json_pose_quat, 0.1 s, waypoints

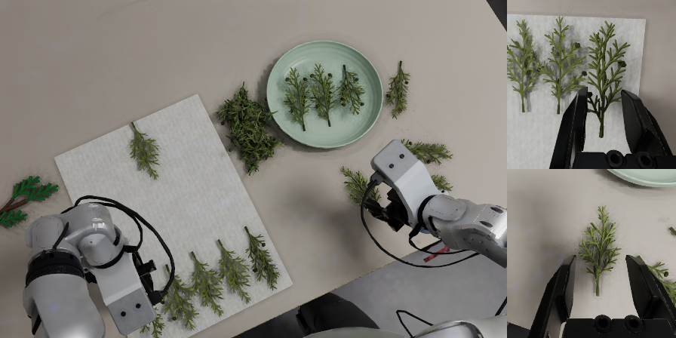R 234 -207 50, 58 24 -78, 36 -93 -2, 44. L 216 183 55, -43 -5 -90, -5 100 -3, 29. Camera 89 54 926, 27 -11 -96, -36 -93 0
{"right": {"position": [0.234, -0.207, 0.050], "rotation": [0.069, -0.928, -0.172, -0.323], "gripper": 0.044}, "left": {"position": [0.216, 0.183, 0.055], "rotation": [0.223, 0.022, -0.974, 0.018], "gripper": 0.029}}

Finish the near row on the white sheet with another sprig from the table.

{"right": {"position": [0.234, -0.209, 0.049], "rotation": [0.066, -0.928, -0.173, -0.322], "gripper": 0.045}, "left": {"position": [0.213, 0.185, 0.053], "rotation": [0.226, 0.030, -0.974, 0.015], "gripper": 0.000}}
